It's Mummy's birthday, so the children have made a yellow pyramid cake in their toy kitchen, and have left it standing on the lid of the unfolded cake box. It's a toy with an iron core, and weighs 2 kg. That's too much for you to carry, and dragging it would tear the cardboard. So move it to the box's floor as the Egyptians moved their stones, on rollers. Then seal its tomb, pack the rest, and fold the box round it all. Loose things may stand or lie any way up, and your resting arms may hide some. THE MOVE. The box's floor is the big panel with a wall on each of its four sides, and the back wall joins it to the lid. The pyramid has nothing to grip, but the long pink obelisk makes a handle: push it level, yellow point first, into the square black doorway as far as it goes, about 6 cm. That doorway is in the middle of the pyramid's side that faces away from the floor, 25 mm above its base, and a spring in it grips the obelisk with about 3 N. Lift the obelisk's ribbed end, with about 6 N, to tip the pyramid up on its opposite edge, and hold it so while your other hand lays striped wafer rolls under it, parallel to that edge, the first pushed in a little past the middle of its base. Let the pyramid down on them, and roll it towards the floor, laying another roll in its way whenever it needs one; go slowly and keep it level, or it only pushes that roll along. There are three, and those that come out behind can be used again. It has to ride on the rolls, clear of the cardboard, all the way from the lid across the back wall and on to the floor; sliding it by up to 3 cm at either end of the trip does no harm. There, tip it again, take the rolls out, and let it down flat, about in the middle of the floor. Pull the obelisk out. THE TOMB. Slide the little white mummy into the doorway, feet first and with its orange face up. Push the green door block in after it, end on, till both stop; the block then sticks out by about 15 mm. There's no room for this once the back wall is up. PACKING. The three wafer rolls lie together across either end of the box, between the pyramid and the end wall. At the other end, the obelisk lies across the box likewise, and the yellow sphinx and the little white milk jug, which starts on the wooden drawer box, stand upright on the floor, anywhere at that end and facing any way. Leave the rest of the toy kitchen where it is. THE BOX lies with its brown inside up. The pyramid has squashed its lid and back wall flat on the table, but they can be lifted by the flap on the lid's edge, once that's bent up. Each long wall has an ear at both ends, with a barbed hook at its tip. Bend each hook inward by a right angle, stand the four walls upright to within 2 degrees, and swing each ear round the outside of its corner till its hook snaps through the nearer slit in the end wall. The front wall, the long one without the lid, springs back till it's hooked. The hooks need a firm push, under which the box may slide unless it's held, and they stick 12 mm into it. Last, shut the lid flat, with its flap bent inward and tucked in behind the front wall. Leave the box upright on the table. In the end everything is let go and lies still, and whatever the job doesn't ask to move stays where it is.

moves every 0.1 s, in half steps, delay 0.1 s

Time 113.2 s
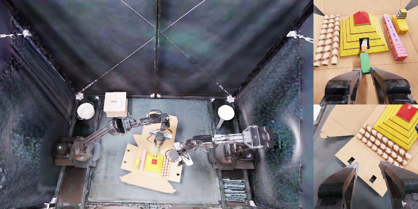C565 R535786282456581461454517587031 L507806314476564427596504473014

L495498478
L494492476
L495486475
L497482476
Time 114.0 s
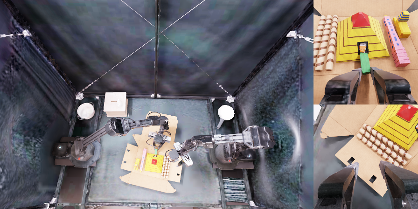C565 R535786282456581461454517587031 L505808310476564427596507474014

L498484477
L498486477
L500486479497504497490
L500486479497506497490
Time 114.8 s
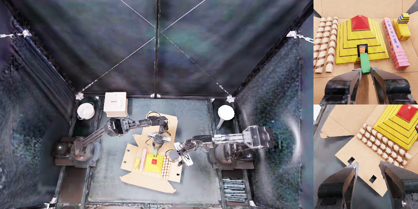C565 R535786282456581461454517587031 L505808309477564427596506474014

L501490483
L500494487
L500496506
L501496514
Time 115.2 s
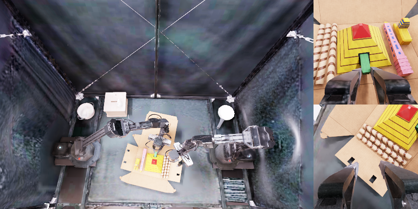C565 R535786282456581461454517587031 L505807305474563427595505471014

L501496514
L501498511
L501498511
L501498508
L500500506
hold
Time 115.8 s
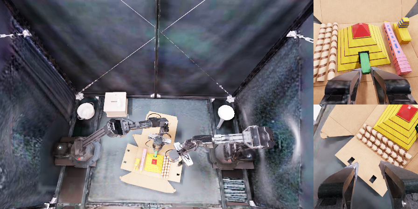C565 R535786282456581461454517587031 L505806306475563427596505472014

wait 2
L500508497
L500512494
L499510489
L500508484
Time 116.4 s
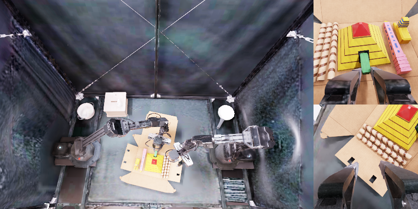C565 R535786282456581461454517587031 L505806306476564427596504472014

L498506480
L498504475
L497502469
L496500465
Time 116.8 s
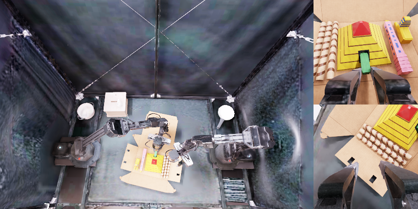C565 R535786282456581461454517587031 L505807306477564427596505473014

L495502462
L497500466
L496502473
L497502476
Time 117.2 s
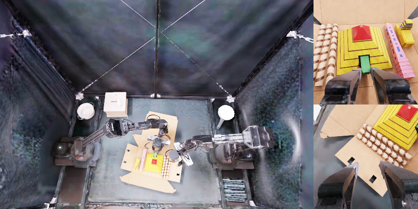C565 R535786282456581461454517587031 L504807304477564427596504473014

L497502479
L498502477
L498502477
L500502479
L498500480
L498502480
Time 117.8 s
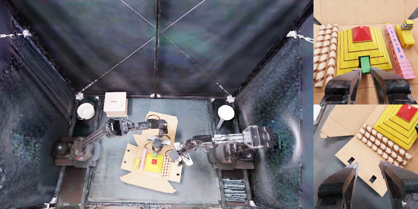C565 R535786282456581461454517587031 L504807303477564427596504473014

L499502483
L498502490
L500500494
L500500494
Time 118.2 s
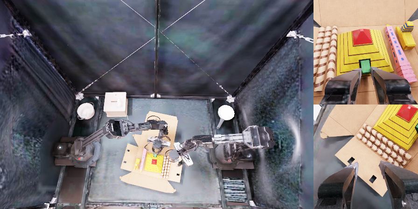C565 R535786282456581461454517587031 L504807302476564427596505473014

L500500494
L501500496
L501500496
L501500496
L501502496
L501502496
L501500496
L498502496
R521522537524474494516 L497494503500500503540
R543544576549450489516 L497486510500500503540
R538542576545452491509 L497468544502498504540
R522528558531464495500 L502454578505494504528
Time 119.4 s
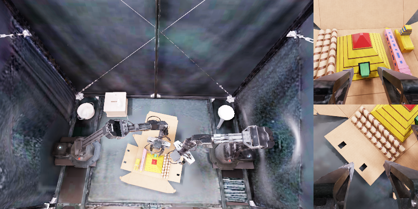C565 R540790289465588468440505580046 L503805300474563426596506472048

R510518535518476497500 L491416594511478512514
R506514526513480498500 L478388607517462517505
R507514529514482496500 L465362607521454518500
R507514532515482497500 L454354597521454518500
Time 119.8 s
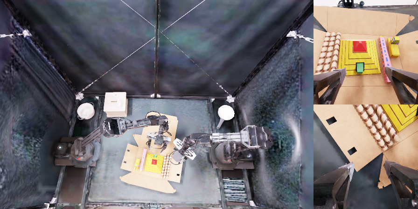C565 R542793295471592474427497569046 L502790307476564427597515482068

R510518540521476497500 L448360589522454521500
R517522545525470495500 L446364588520454522500
R518522541522474495500 L441370594523450525500
R514520533518478494500 L440370601526446525500
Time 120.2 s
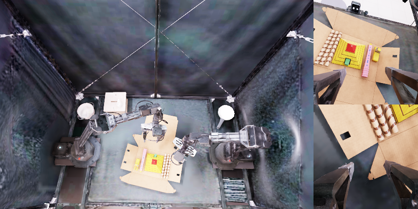C565 R544796302476595482418490556046 L494765315484570430595530508068

R516522534518478494500 L437378612531440526500
R520524538521476494500 L435388618535436527500
R524530552529468493500 L437416615535436527500
R529536561536462491500 L441438610535436524500
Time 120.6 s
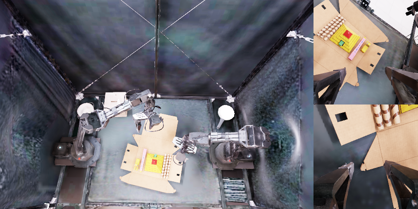C565 R545798308479597490410485541046 L484744326492579439581541543068

R527538557532464493500 L446466604530440520500
R525540545526468494500 L449482601529444519500
R518546523512482495500 L438492610532434521500
R513550506504492495500 L426498621535420527500
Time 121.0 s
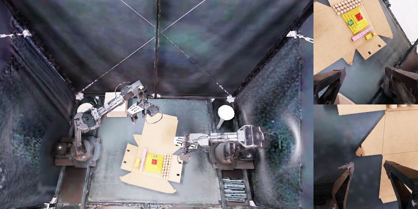C565 R548803317481598504404481520046 L477736336498587452557541571068

R510548495497500495500 L422502620530418523500
R509542492494504495500 L422510614524420521500
R511534493495504496500 L432514599520430514500
R513528498 L440520586517438511500
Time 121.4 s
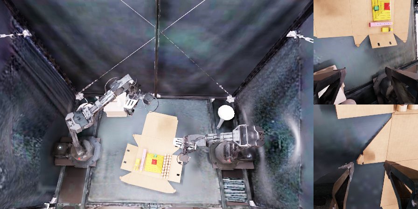C565 R547809316481598502404481519046 L467735348504594466517533593068

R516520500500500494500 L437530590519436511500
R516514500498500493500 L430538601524430512500
R516510500500500494500 L415556619527416515500
R514510502 L404570626530408517500
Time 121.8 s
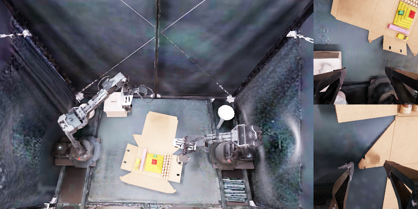C565 R548811316482598502404482520046 L460740357509597479482522596068

R512510502 L398588626530408517500
R513510500 L399598619528412516500
R512508502 L402604606523418517500
R510506501 L405606597520422517500
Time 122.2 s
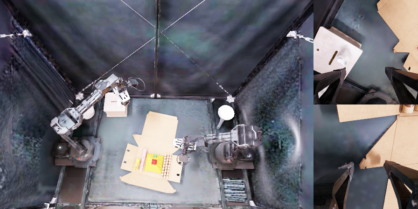C565 R548812316483598502404483520046 L449754371508600498436507577068

R507504501 L422592573514440512500
R506504500 L438580555508456509500
L454560527499478507500
L461550509491490508500
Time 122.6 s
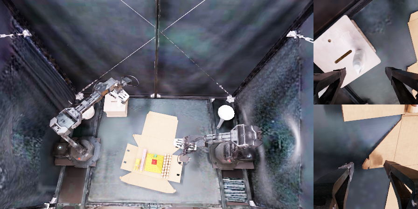C565 R549812316484599502403484519046 L444767378504600505416500555068

L465536510494494508500
L465524520496494507500
L465518526499494507500
L464518527501492508500
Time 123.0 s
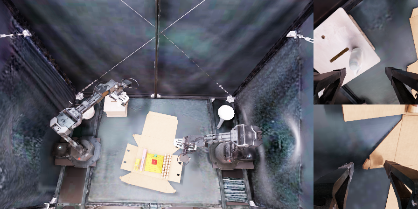C565 R549812316484599502403484520046 L443770375504600502416502554068

L464516527502492507500
L464516527501492508500
L471512522500494506500
L481506516
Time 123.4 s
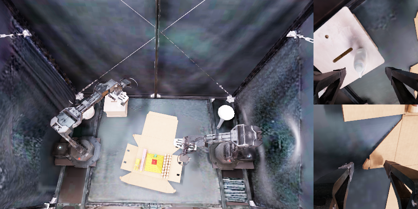C565 R549812316484599502403484520046 L441772377502600502415500553068

L491502508
L497500503
hold
hold
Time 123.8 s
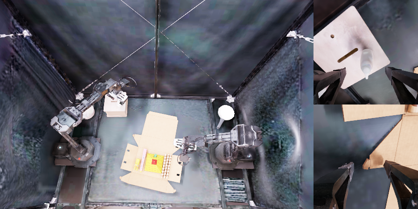C565 R549812316484599502403484520046 L439773379500600502415499552068

R498498499500500500460 L503520505501500498460
R496496499500500500460 L507540511504500498460
R498498499498502499467 L500530503500498500460
R498498499498502499487 L495508493497500500464
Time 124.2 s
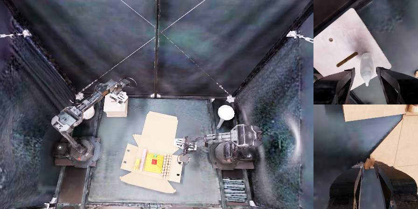C565 R549812316484599502403484520009 L440776380501600503415499552031

R504498498498500487500 L495498493497498500476
R507496498494500476500 L495498493497498500476
R508496496492500469500 L495498490496500502476
R510496498493500468497 L493498486495500503490
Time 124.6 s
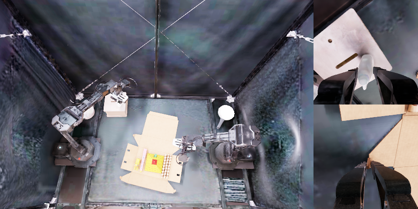C565 R550812316492600500403492522004 L440777380501600503415499552025

R510494498493498462497 L509464468496498502490
R510492498491498458497 L524432450499496502490
R507492501489498454497 L557440404503490497490
R504490501489496451497 L581464367507488495490
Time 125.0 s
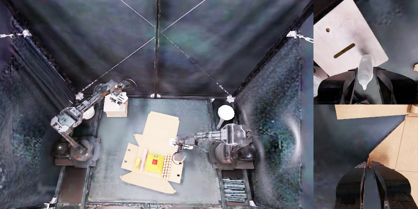C565 R551811315513599495404514523004 L441772374498600500413499549025

R500492503491496458497 L575488362504490495490
R495492503491496464497 L559496374503492497490
R490494505494496476497 L539496402501490498490
R488496505496496483497 L530496421500492500490
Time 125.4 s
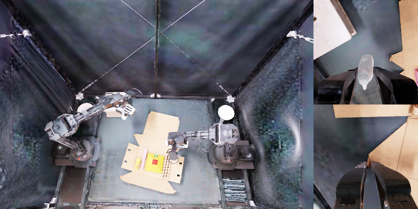C565 R551810315537593490410538521004 L453769352500600502409499542025

R488500505496496492497 L534496413500492500490
R485500506498496496497 L541498399500490500490
R485500506 L542498394500492500490
R484502507499496504497 L540498400500492500490
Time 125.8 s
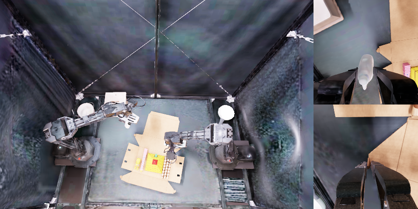C565 R550810315544589489413545520003 L460769337500600503406499535025

R484502507500496506498 L540504413501492498490
R484502507500496506498 L537512422500492497490
R484502507500496506498 L550542406500492494490
R484500507499496507498 L560572389500490494490
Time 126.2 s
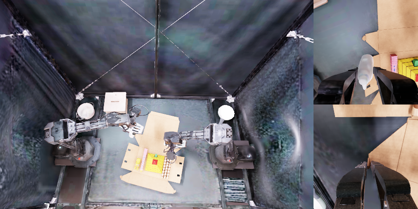C565 R550810315545589488414546520003 L467770322502600503404501529025

R484500507499496507498 L556600387500490497490
R484500507499496507498 L548614397498492499490
R484500507499496507498 L532610422499492502490
R484500507499496507498 L520600439499494504490
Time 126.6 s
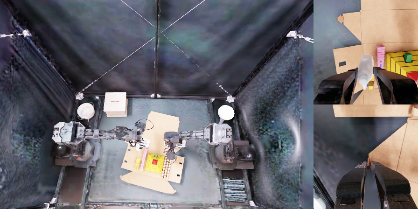C565 R550810315545589488414546520003 L477787305504600503402503522025

R484500507499496507498 L507578464
R484500507499496507498 L500560482
R484500507499496507498 L488542495500498506490
R484500507500496506498 L483530499501498508490
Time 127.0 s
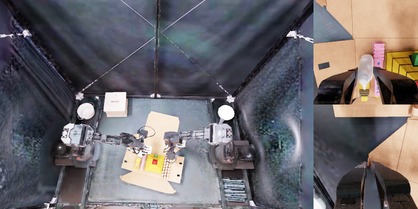C565 R550810315545589488414546520003 L479800299503600503402502520025

R484500507499496507498 L483516499500498506490
R484500507499496507498 L488508498
R484500507500496506498 L493504499
R484500507500496506498 L494502498
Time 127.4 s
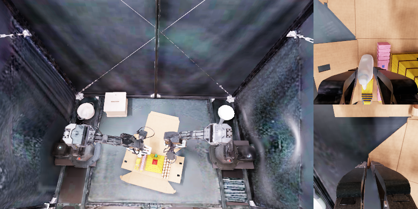C565 R550810315545589488414546520003 L478802299501600503402500520025

R484500507499496507498 L494502498
R482500506499496507498 L496500499
R484500507500496506498 L496500499
R484500507501496508498
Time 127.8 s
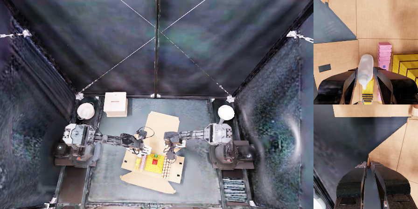C565 R550810315545589488414546520003 L478803299500600503402500519025

R482500506499496507498
R485500506500496506498
R484500507499496507498
R484500507499496507498
R484500507499496507498
R484500507499496507498 L508498509
R484500507500496506498 L514498517
R484500507499496507498 L516498521
R484500507499496507498 L517500520
R484500507500496506498 L514502514
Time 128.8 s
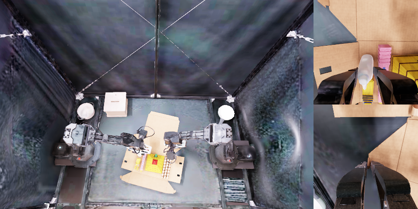C565 R550810315545589488414546520003 L478803301500600503402499519025

R484500507500496506498 L511502509
R484500507499496507498 L509500508
R484498507499496507498 L508500506
R484500507500496506498 L509500505
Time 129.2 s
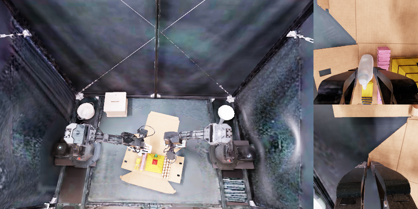C565 R550811315545589488414546520003 L479803301500600503402499519025

R484500507500496506498 L506500505
R484500507499496507498 L505500504
R484498507500496506498
R484498507499496507498
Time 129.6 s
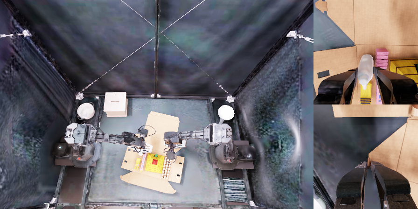C565 R550811315545589488414546520003 L479803302500600503402499519025

R484498507500496506498
R484498507501496508498
R484498507500496506498
R484500507500496506498
R490496502502498507514 L498492499500500500523
R497492497502498507514 L498484499499500502523
R485466490510510513510 L497466500499500502519
